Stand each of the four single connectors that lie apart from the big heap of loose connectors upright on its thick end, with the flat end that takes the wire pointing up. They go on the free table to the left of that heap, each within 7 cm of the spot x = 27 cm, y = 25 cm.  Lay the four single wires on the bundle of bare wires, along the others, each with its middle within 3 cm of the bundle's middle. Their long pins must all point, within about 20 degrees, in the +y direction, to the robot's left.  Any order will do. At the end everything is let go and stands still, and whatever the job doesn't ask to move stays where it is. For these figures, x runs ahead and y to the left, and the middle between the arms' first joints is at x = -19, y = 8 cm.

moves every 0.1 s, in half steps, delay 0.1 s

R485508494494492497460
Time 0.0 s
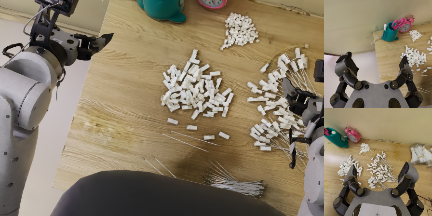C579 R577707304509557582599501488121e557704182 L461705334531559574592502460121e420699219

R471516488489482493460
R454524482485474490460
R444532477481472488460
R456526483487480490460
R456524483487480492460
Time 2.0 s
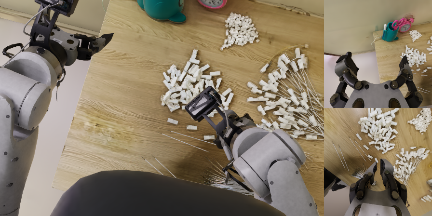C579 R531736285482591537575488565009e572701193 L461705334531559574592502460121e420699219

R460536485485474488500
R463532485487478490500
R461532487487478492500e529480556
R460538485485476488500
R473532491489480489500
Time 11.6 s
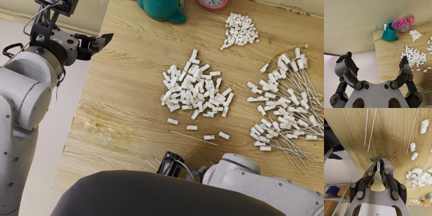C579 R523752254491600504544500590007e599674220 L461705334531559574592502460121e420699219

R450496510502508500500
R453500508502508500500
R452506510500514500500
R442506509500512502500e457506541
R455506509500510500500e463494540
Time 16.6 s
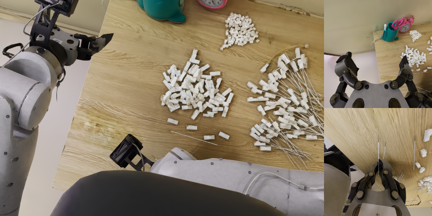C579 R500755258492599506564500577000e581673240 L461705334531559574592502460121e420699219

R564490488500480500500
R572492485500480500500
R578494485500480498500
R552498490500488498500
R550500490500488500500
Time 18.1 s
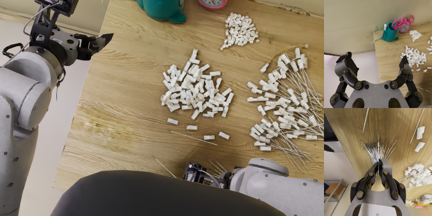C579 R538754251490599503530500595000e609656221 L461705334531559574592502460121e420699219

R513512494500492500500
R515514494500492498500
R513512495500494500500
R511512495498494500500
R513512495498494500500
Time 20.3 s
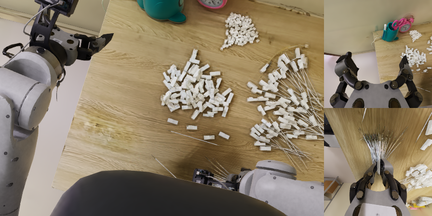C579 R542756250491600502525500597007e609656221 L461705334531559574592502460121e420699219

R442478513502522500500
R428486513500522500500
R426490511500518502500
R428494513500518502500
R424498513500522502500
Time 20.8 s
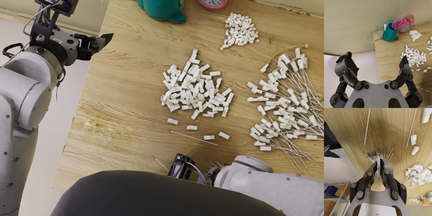C579 R528752254492600505544499590007e602661228 L461705334531559574592502460121e420699219

R426498513500520502500e452542530
R432504510500518502500e452540526
R440508511500516502500
R449508506500512502500
R457506507500512502500
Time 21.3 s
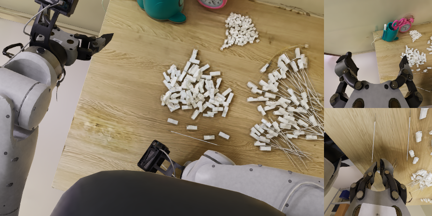C579 R515753257492599507558499582007e593668235 L461705334531559574592502460121e420699219

R465504504498510502500
R480502502
R486506500500504500500
R488510503500508500500e486498512
R486512500500508500500e484498514
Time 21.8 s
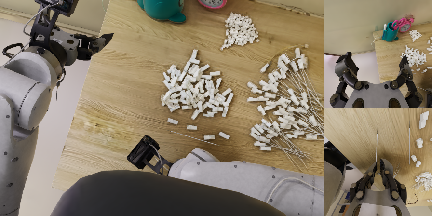C579 R509755258492599507564500577007e588671237 L461705334531559574592502460121e420699219

R488510503500506500500
R488510503500506500500
R488510501500506500500
R488506501
R492502501
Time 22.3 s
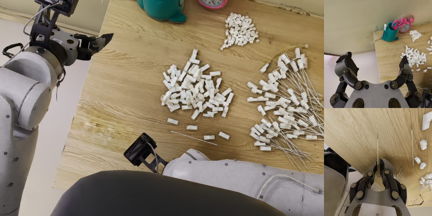C579 R507757258493599507568499573007e585672239 L461705334531559574592502460121e420699219

R496500502
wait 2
R496510500
R496522500
R498524498
R498520496
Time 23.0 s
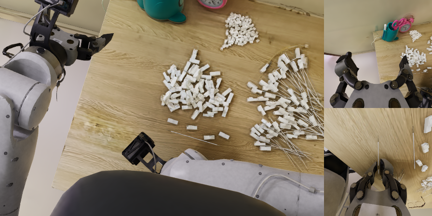C579 R505760259493599508569499573007e583673239 L461705334531559574592502460121e420699219

R498514496
R500510496
R500508496
R500508498
R500506498498500500492
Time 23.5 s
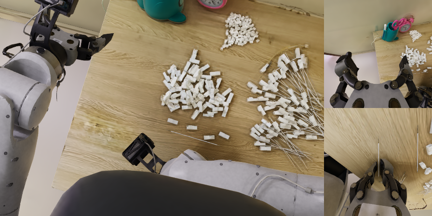C579 R505762259493599508569499573007e583674238 L461705334531559574592502460121e420699219

R500504498498500500492
R501504494
R501504494
R501504494
R501502494
R501496494502500502500
R501490494503500504500
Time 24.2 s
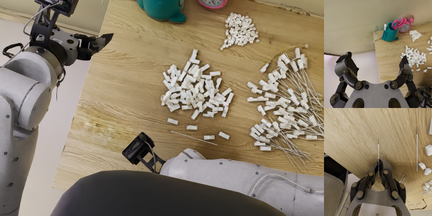C579 R505762259492599508569500573000e583674238 L461705334531559574592502460121e420699219

R500490500505500507500
R497494506505500507500
R495494507505500507500
R491492511507500507500
R493476509497500496500
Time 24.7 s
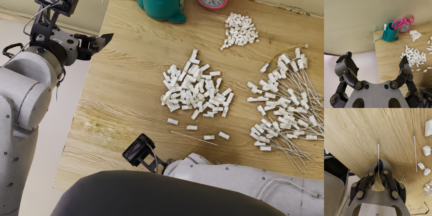C579 R504761260487598512569500573000e585674237 L461705334531559574592502460121e420699219

R496462503486500484500
R490468513493500491500
R492486513
R502498504
R502498504
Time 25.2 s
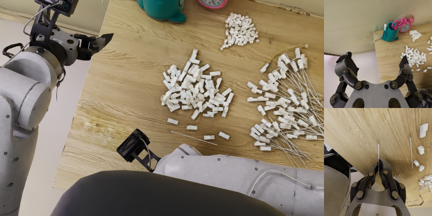C579 R503756260492599507569500573000e582672240 L461705334531559574592502460121e420699219

R502498504
R502498504
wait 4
R519494494500490500500
R540488489500480500500
R560490483500478498500
R573492481500478498500
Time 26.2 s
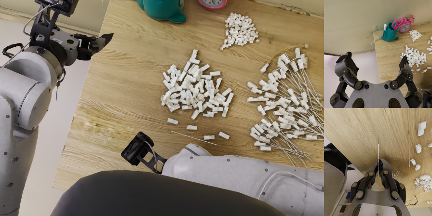C579 R509754259491599506560500580000e588668238 L461705334531559574592502460121e420699219

R573494479500478498500
R573496479500480498500
R573500477500478498500
R573500479500480498500
R569504480500482500500
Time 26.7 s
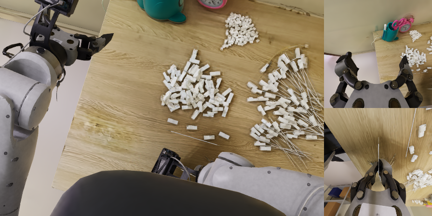C579 R524753254491599505544500590000e600661231 L461705334531559574592502460121e420699219

R560508483500482500500
R553510482498486498500
R542506485500490498500
R531504490500492500500e518496470
R519504492e511502479
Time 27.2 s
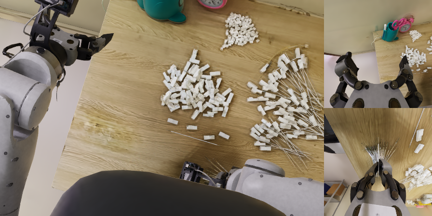C579 R537754251490599504531500595000e608656223 L461705334531559574592502460121e420699219

R511508493500496500500
R511512493500492500500
R513514492498492498500
R513514492498494498500
R511514493500494500500
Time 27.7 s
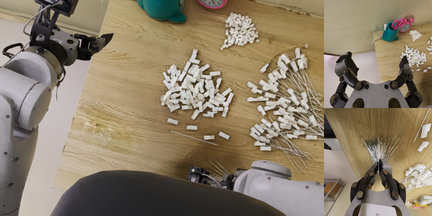C579 R540756250490599503525500597000e610656220 L461705334531559574592502460121e420699219

R511514493500494500500
R509510493
R505506495
R503504494
R501504494
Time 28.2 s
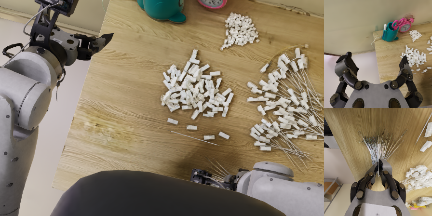C579 R542758250490599503522499597000e610656220 L461705334531559574592502460121e420699219

R501502494
R500502496
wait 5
R500500500500498500514
R500500500500498500508
R500492500500500500506
R500486500
R488478517
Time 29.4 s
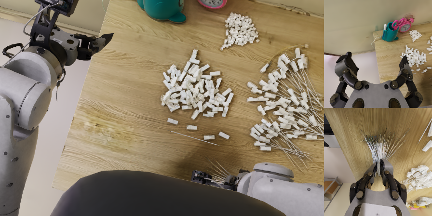C579 R542758249490599502522500598007e610656220 L461705334531559574592502460121e420699219

R476472533500502500500
R461474552502504500500
R454482563
R450486564
R448490564502502500500
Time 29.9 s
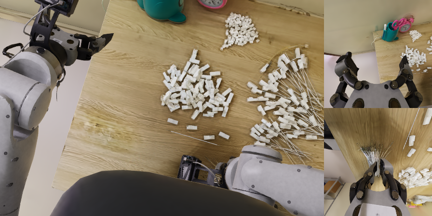C579 R535753258491600501524501597007e605656227 L461705334531559574592502460121e420699219

R448494564502504500500e456522543
R448494562e457524537
R449502552502502502500
R454506547
R463506540500502502500
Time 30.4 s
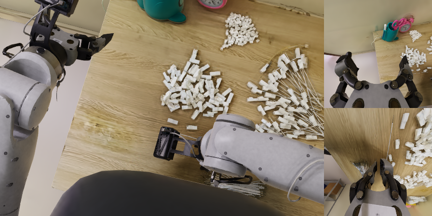C579 R523753273491600503527500596007e594661238 L461705334531559574592502460121e420699219

R470504533
R475502527
R482500514
R487504510500502500500
R489510509
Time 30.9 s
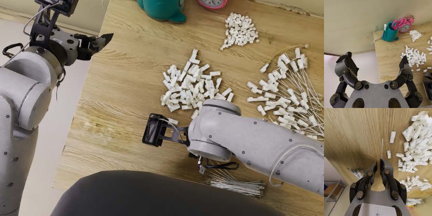C579 R518754278491600503528500596007e589662242 L461705334531559574592502460121e420699219

R489510511
R489508509
R489508509
R489508509
R491506507
